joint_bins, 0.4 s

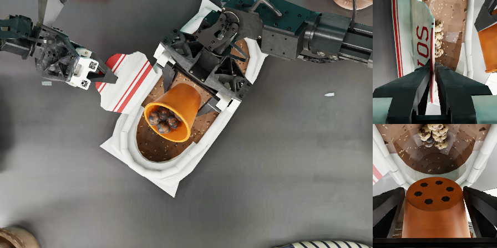R joints -22 20 4 40 64 87, 56 3 130, -48 33 -81, -59 -81 2, 57. L joints 37 -11 53 -75 39 34, 94 137 129, -20 -74 -64, -36 -55 75, 1. Camera 3 0 868, 1 0 -100, 1 -100 0

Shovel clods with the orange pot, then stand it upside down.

149 136 107 69 134 179 64 128 128 128 128 128 128 0
